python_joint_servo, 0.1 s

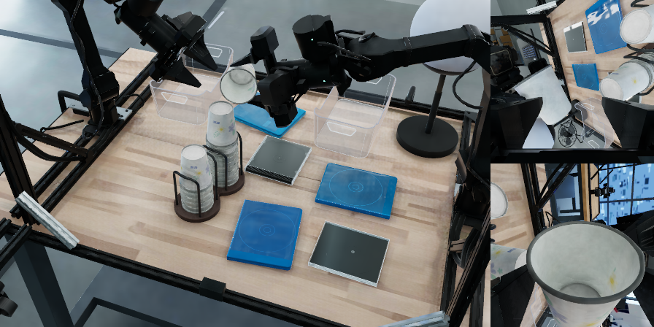R joints 19 95 82 -10 19 -76, -116 32 319, 1 94 -35, 11 34 93, 70. L joints -26 73 75 -43 -20 -94, -109 117 313, -1 -80 -61, 22 59 -78, 74. Camera -977 -293 917, 70 26 -66, 34 -94 0
right.servo_j([0.332, 1.666, 1.439, -0.166, 0.325, -1.335])
right.gripper.move(0.070)
left.servo_j([-0.462, 1.267, 1.316, -0.749, -0.356, -1.643])
left.gripper.move(0.074)

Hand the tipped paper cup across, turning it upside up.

right.servo_j([0.325, 1.665, 1.446, -0.177, 0.304, -0.831])
right.gripper.move(0.068)
left.servo_j([-0.478, 1.306, 1.352, -0.806, -0.356, -1.429])
